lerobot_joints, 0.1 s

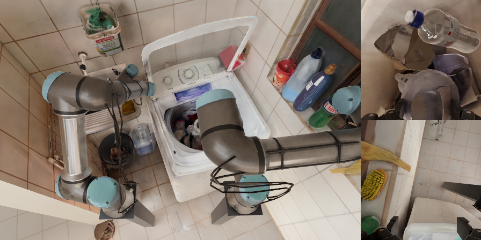R joints 3 -113 109 -86 -90 -117, 152 -616 228, 0 0 -100, -51 86 0, 88. L joints 75 -53 98 -123 -49 -200, 646 450 -83, 1 67 -74, 1 -74 -67, 70. Camera -189 -21 962, 52 1 -85, -2 -100 -2
{"right_j1.pos": 3.3, "right_j2.pos": -113.3, "right_j3.pos": 109.2, "right_j4.pos": -86.1, "right_j5.pos": -90.2, "right_j6.pos": -116.6, "right_grip.pos": 100, "left_j1.pos": 75.2, "left_j2.pos": -52.8, "left_j3.pos": 98.0, "left_j4.pos": -123.0, "left_j5.pos": -49.4, "left_j6.pos": -199.5, "left_grip.pos": 80}

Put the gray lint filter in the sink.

{"right_j1.pos": 3.3, "right_j2.pos": -113.3, "right_j3.pos": 109.2, "right_j4.pos": -86.1, "right_j5.pos": -90.2, "right_j6.pos": -116.6, "right_grip.pos": 100, "left_j1.pos": 75.2, "left_j2.pos": -52.8, "left_j3.pos": 98.0, "left_j4.pos": -122.9, "left_j5.pos": -49.3, "left_j6.pos": -199.6, "left_grip.pos": 96}
